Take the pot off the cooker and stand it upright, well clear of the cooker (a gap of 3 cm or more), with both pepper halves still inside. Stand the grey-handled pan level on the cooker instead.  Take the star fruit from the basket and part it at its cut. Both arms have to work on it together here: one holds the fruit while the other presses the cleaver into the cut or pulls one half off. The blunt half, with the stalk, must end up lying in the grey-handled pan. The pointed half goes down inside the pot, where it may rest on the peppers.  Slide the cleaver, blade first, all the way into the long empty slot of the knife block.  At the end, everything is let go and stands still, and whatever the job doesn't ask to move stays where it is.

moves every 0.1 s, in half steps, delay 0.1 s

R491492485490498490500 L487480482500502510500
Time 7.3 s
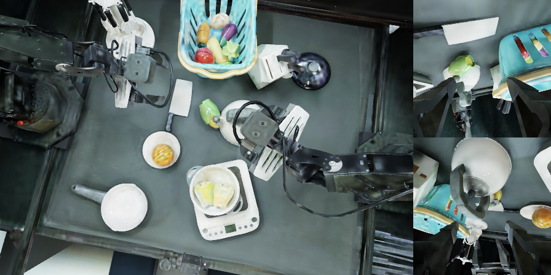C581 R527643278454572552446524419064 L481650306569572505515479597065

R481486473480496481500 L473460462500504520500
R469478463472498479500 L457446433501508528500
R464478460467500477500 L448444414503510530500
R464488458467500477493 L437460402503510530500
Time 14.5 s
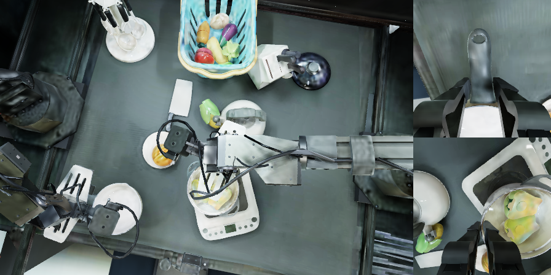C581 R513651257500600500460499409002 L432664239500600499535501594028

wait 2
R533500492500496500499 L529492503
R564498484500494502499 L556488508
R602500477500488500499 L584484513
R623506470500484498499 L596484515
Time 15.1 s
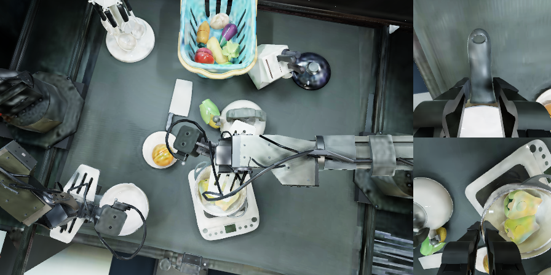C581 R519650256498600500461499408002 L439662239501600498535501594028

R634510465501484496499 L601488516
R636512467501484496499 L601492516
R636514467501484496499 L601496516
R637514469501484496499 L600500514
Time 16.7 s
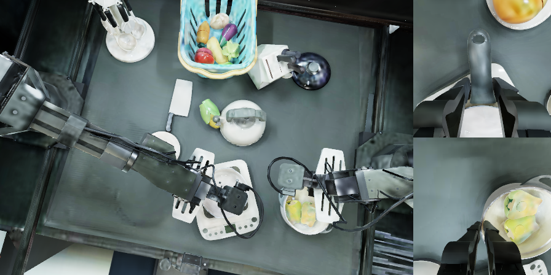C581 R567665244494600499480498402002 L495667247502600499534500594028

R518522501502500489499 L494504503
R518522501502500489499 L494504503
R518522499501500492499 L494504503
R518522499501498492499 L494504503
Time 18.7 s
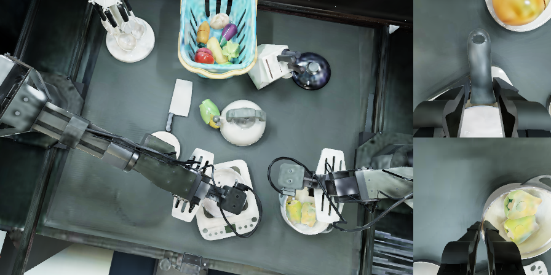C581 R567665244495600499480498402002 L495668247501600499535500594028

R516520501502498491499
R521524502502498491499 L502496500500500500517
R527528501501498492499 L502496500500500500517
R524526500501498492521 L500498500500500500515
R522522500500498490521
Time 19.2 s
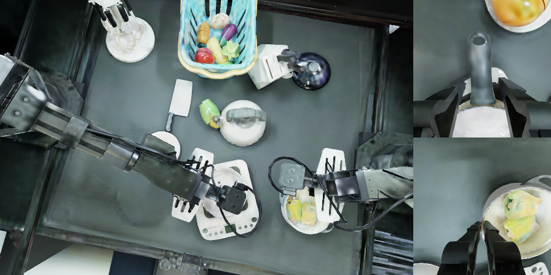C581 R568666244495600499479498402002 L495668247501600499535500594042

R520520500502500489514 L504496499
R520520500502500489500 L504496499
R518520501502498489500
R518520501501498492500
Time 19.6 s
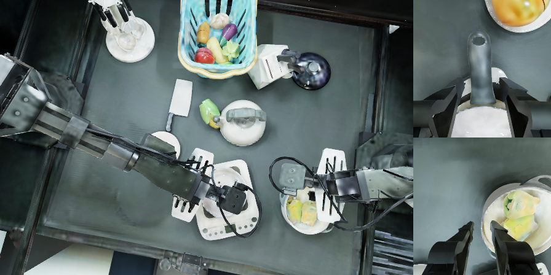C581 R568666244495600499479498402021 L495668247501600499535500594044

R520522500500498490500 L504496499
R518520501502498491500 L502466502
R519520503502500491500 L502434500
R518488501502500489500 L513412528499510494500
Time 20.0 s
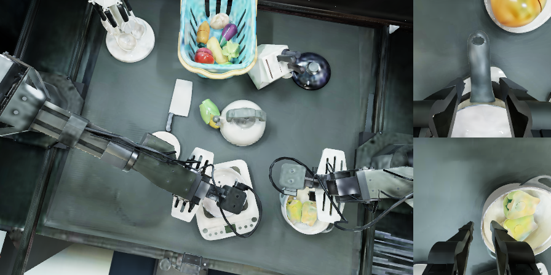C581 R568666244494600499479498402021 L494665248500600500535500594044

R518456501500500490500 L520406555496520489500
R511426502498514488505 L533424590495530485492
R500412502494528487505 L536446607495536483492
R495426507491542483509 L534466618495536483491
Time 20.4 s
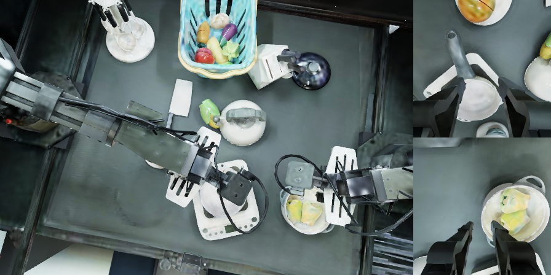C581 R569655244497600498475497403024 L499650258507600497550499587039

R491444508489550484507 L529472617495536485495
R489464508489552482509 L529472617495538483493
R487472506487552482506 L527474615495538485495
R485478507487552482509 L525480617493536485494
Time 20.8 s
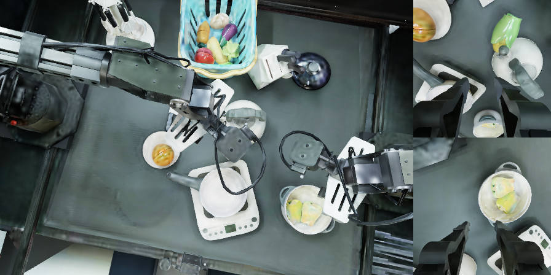C581 R567643245501600491447493415035 L505644280517598492571494571030

R483480507487554482507 L522486618493536485500
R483482507486554480509 L518492619493534485500
R485482507486552480506 L514498619493532485500
R485482505486552480509 L514500619491532485500
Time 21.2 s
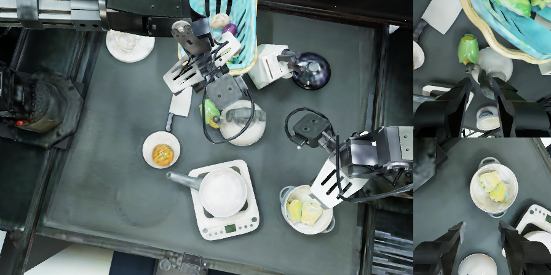C581 R564636246503598482422491438046 L508640302523596484585488551025

R483482505487552482507 L514504619491532485500
R483482507487552482509 L514510619492532487500
R481482508485552482506 L516510619492532487500
R483484507485550482509 L517514617492534487500
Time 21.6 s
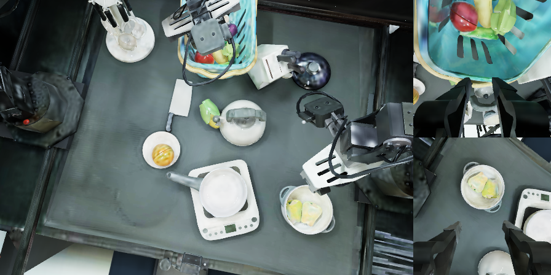C581 R562630246502596473406493468057 L510639324528593476593480530025

R483484507487548482506 L517520615490534488500
R489496504492530487500 L525548579490526492500
R492506501494512491500 L530574543493518493500
R496514501497504492500 L534584498493510497500
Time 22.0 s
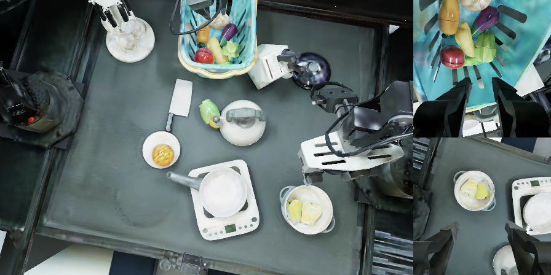C581 R559626247500595467400496491064 L512643343529590468596473513025

R496516503497502492500 L532582476496504499500
R496516503497502492500 L522554474
R498516502497502492500 L511534474494504503500
R498516502499502492500 L504520479494502503500
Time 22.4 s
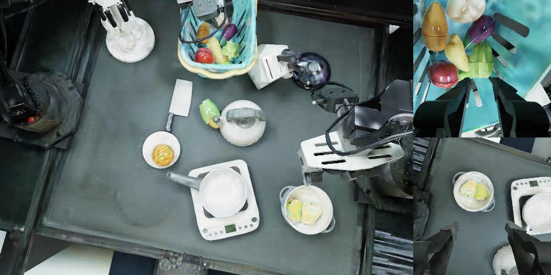C581 R559625247499594467400496492064 L517653344531589467595471510025

R498516502499502492500 L503516483494502503500
R498516502499500492500 L503516483
R498516502499500492500 L503516483
R498518502499500492500 L503514483
R498518500499500492500 L503514483
R498518502499500492500 L503514483
R498518500499500492500 L503514483
R498516502499500492500 L503514483
R498516500499500492500 L502512487
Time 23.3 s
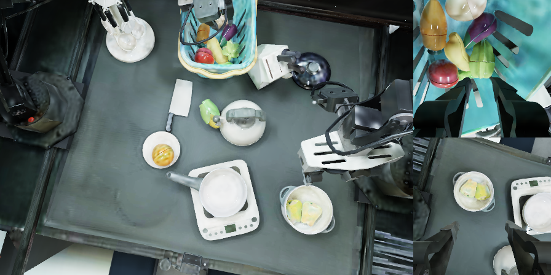C581 R559625247499594467400496492064 L517654343530589466595472510025

R498516502499500492500 L500508490
R498518502499502492500 L499504496
R498518502499502492500 L499504496
R498518500499500492500
R498518500499500492500
R498518500499500492500
R498518502499500492500
R498518502499502492500
R498518502499500492500
R498518500499500492500
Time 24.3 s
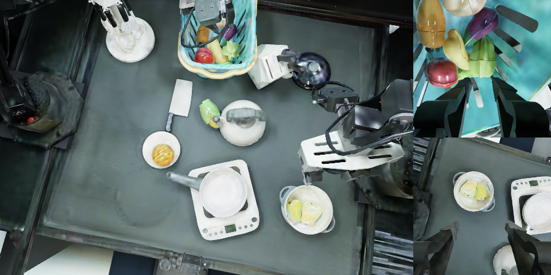C581 R559625247499594467400496493064 L517655341529589465596472510025

R498518500499500492500
R498518502499500492500
R498518502499500492500
R498518502499500492500 L503514495
R498518500499500492500 L508524490
R498518500499500492500 L513534483
R498518502499500492500 L513536481
R498518502499500492500 L511532484
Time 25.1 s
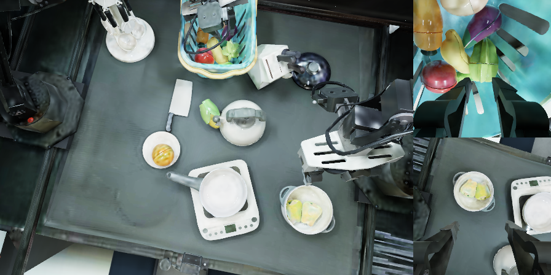C581 R559625247499594467400496493064 L518660339529589465596473510025

R498518502499500492500 L510524488
R498518500499500492500 L508520490
R498518500499500492500 L507518493
R498518502499500492500 L505510495502500500475
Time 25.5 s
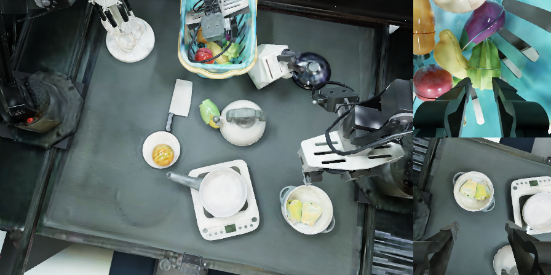C581 R559625247499594467400496493064 L520664337529589464596473510025

R498518502499500492500 L502504498502502502475
R498518502499500492500 L500500500500502502488
R498518500499500492500 L500500500500500500490
R498518500499500492500 L502498502500500500490
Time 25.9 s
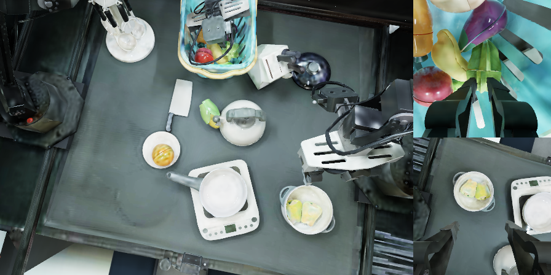C581 R559625247499594467400496493064 L520665337529589465596473510012

R498518502499500492500 L502498502500500500490
R498518502499500492500
R498518502499500492500
R498518500499500492500 L497482507
R498518500499500492500 L492464514
R498518502499500492500 L491430518504500499490
R498518502499500492500 L492396524508500499490
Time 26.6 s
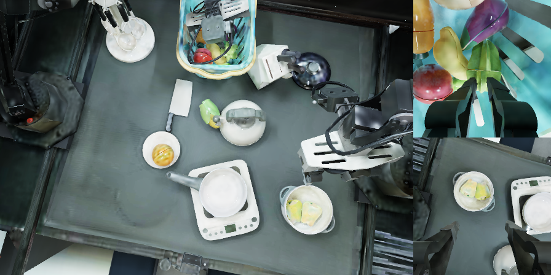C581 R559625247499594467400496493064 L519664336526589463596475509012

R498518502499500492500 L495368527511498496490
R498518500499500492500 L496358525513498496490
R498518500499500492500 L493360516514498497490
R498518502499500492500 L489360506516500499490
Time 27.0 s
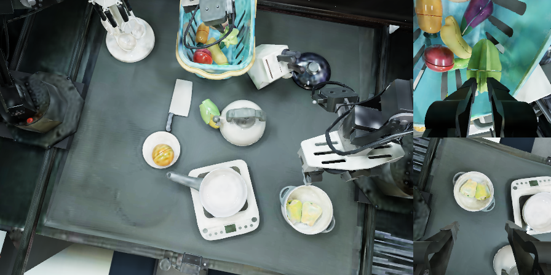C581 R559625247499594467400496493064 L518646338525591467597477508012

R498518502499500492500 L483396460520502500490
R498518502499500492500 L477430417525504502490
R498518500499500492500 L473464387527506501490
R498518500499500492500 L470482377527506503490
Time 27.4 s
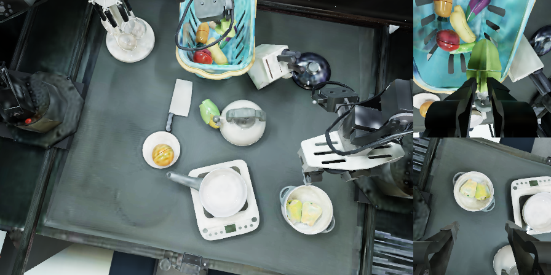C581 R559625247499594467400496493064 L514632330522595477598479505012

R498518502499500492500 L467494384527504503490
R498518502499500492500 L467496388527504503490
R498518502499500492500 L467498388527504505490
R498518500499500492500 L467496388527504505490
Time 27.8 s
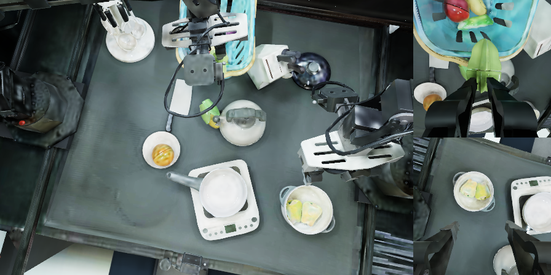C581 R559625247499594467400496493064 L509632308517598491598483500011

R498518500499500492500 L467498388525504504490
R498518502499500492500 L468498390525504504490
R498518502499500492500 L468498390525506506490
R498518502499500492500 L467498388527506505490
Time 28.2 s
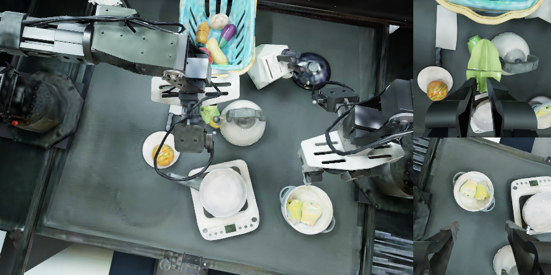C581 R559625247499594467400496493064 L504633290514599504599487497011

R498518500499500492500 L472502389527504505490
R498518500499500492500 L480504388525504506490
R470518512497504494500 L495508395525504504490
R441518521495508495500 L507512403523504504490
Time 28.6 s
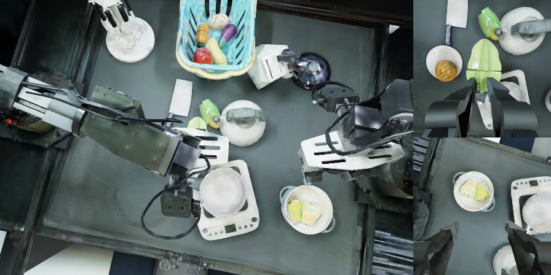C581 R559625247499594467400496493064 L497635266508598520600494493011

R416520528495512497500 L521518415521504502490
R403518534495514497500 L533520425521502502490
R399520535495516497500 L540522440518502501490
R397520535493516497500 L541522448516502501490
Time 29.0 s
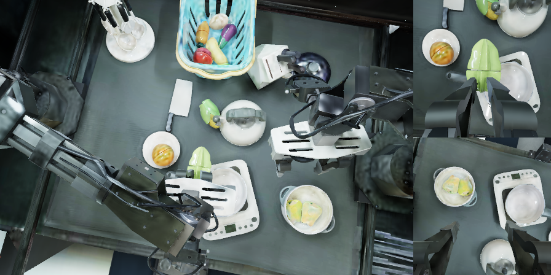C581 R545625252496594465400495499064 L500640250504595532599499490011

R397520535494516499500 L531510470510500498490
R397520535494516499500 L518498489
R397520535494516499500 L512488500
R397520535496514499500 L509488502
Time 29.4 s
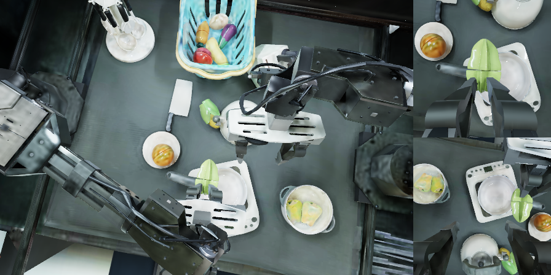C581 R529626257491593464400493507064 L503643245503593537599502489011

R405530527496512499500 L509488502
R412538520496512499500 L509488502
R440552503496508499500 L509488502
R463560486497504496500 L509488502
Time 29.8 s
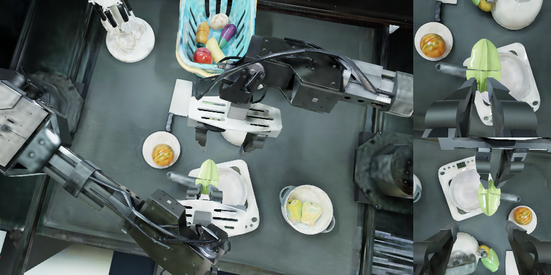C581 R511628262486592463402491515064 L503643245503593537599502489011

R481546487 L509488502
R494534487 L509490502
R501528492497500494500 L509488502
R501524496 L509488502
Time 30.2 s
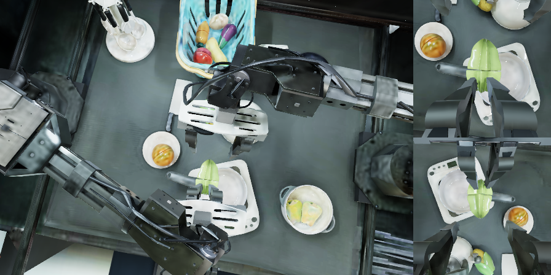C581 R507632261484592463402490517064 L503643245503593537599502489011

R503524495497500494500 L509488502
R505526495499500494500 L507490503
R505526495499500494500 L504494501
R505524495497500492500 L502496502
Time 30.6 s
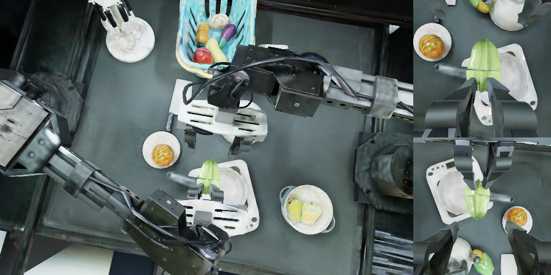C581 R506632261483591463402489517064 L504642245504593538599500489011

R505522495497500492500 L502496502
R505522495499500494500 L502496502
R503522495499500494500 L502496502
R505524495499500494500 L502496502
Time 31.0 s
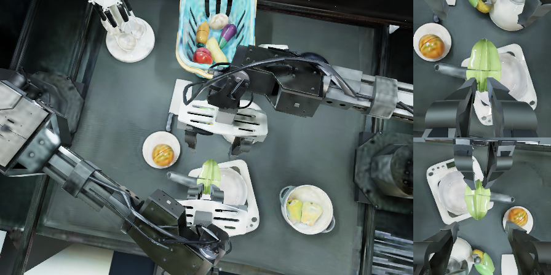C581 R507632261484591463402490518064 L504642245504593538599500489011

R505522495499500494500
R505524495497498492500
R505522495499498494500
R505522495497500494500
R503522495499500494500
R505522495499500494500
R505522495499500494500
R505522495499498494500
R505522495499498494500
R505522495497500494500
R505522495497500494500
R505522495497500494500
R505520495499500494500
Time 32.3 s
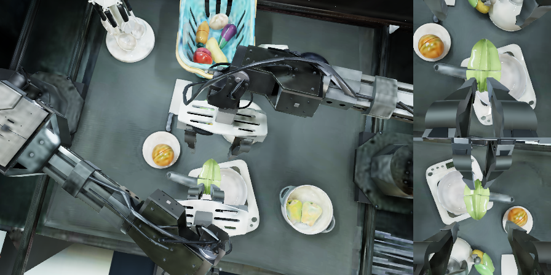C581 R506632261484591463402489518064 L504642245504593538599500489011

R506522497499500494500
R505520495499498494500
R505520495499498494500
R505522495497498494500
R505522495497500494500
R505520495499500494500
R506522497499500494500
R506522497499498494500
R505520495499498494500
R505520495499500494500
R505522495499500494500
R505520495499498494500
R505520495499498494500
R505536485499498492500
R506552475498496490500
R506564466498494490500
R508570466498496488500
R506568468500496490500
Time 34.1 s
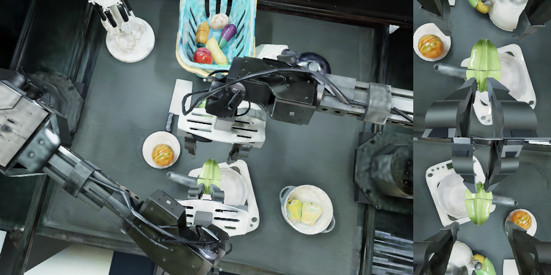C581 R506636258485592463402491516064 L504642245504593538599500489011

R507568474500496490500
R506568477499498492500
R506568477499498492500
R505554483499498492460
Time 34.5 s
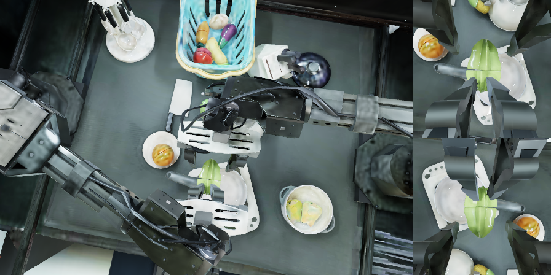C581 R506643255487592463402492516064 L504642245504593537599500489011

R508538488499498492460
R510530490497498492460
R509528492497500492462
R509528492499498492463
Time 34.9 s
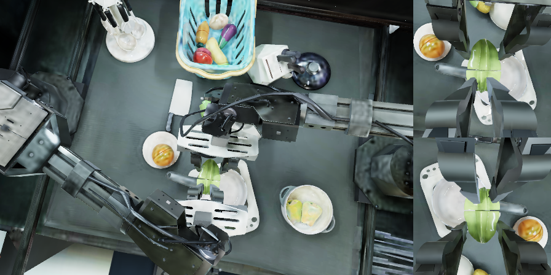C581 R506646254487592463401492515038 L504642245504593537599500489011

R509528494499498494463
R509528492499498492490
R509528492499500494490
R509528494499500494490
R509526494499500494490 L500500502500500500540
R507524495499498494490 L500500502500500500540
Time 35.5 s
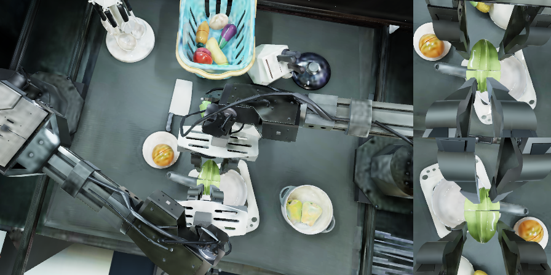C581 R506646254487592463402492515038 L504641245504593537599500489015

R509524494499498492490 L500502500500500500540
R509524494499498492490 L498504500500500502523
R507524495499498494490 L496506501498500502509
R507522495 L496506499
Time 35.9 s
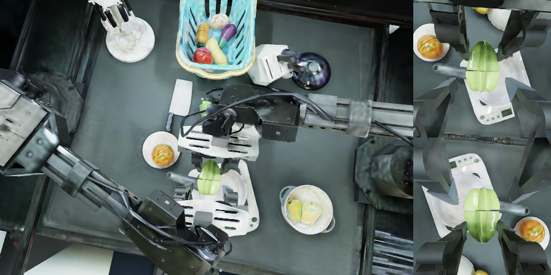C581 R506646254488592463401493515038 L505641245506593537599498489061

R507522495 L494506501
R507524495499498494490 L494510501
R507524495499498494490 L494510501
R507522495499498494490 L494520501502500502500
R507522495499498494490 L496528501502502498500
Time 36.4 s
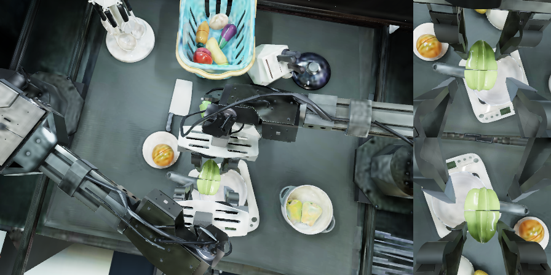C581 R506646254487592463401493515038 L505640245507593537599497489062

R507522495499498494490 L498532498501502494500
R507522495499498494490 L495532497501502492500
R507522495499498494490 L495532493501504492500
R507520495 L492534491501504492500
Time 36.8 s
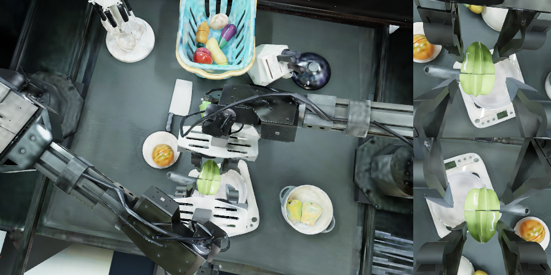C581 R506647254488592463401493515038 L507644246513592537599491488062

R507512495 L490526492501502496460
R505512495 L489520494502502502460
R504510497 L491514498503502504460
R501506496 L492516501503500504471
